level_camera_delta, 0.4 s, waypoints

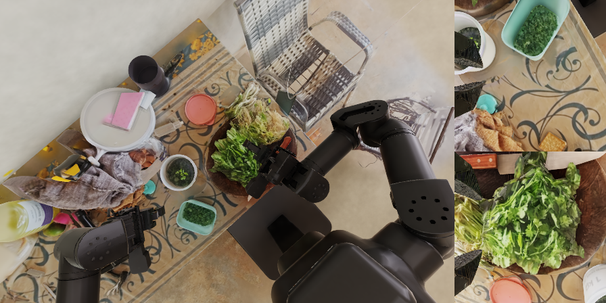R 107 855 62, -18 95 26, -82 -29 50, 71. L -257 806 -160, 1 100 1, -98 1 -20, 21. Camera 1027, 0 100 6, 100 0 0

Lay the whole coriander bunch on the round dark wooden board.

R531444558502499501501 L500500500500500500501
